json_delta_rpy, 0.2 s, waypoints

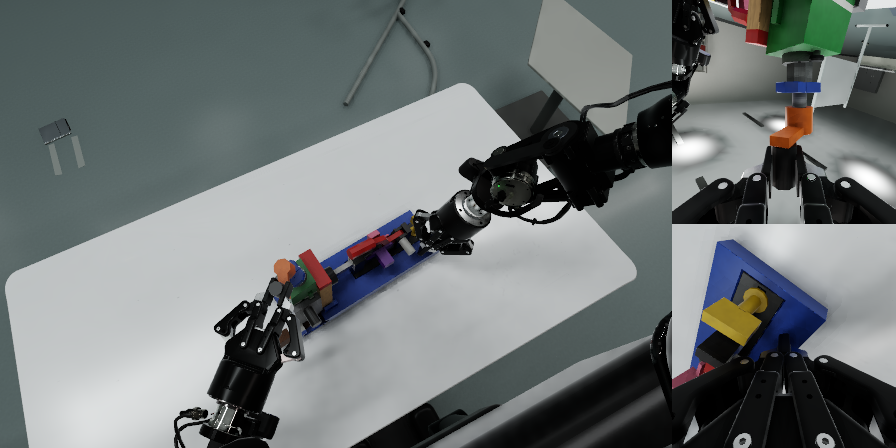R 369 -144 38, 11 34 -93, -77 -57 -30, 0. L 353 147 231, 70 -71 3, 71 68 -18, 20. Camera 136 167 847, 40 -20 -89, -45 -89 0

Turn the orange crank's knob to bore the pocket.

{"right": {"position": {"x": 0.0, "y": 0.1, "z": 0.2}, "rotation": {"roll": 0.0, "pitch": 0.1, "yaw": 0.1}}, "left": {"position": {"x": 3.4, "y": 5.4, "z": -1.1}, "rotation": {"roll": 0.2, "pitch": 0.0, "yaw": 0.2}, "grip": 0.00}}
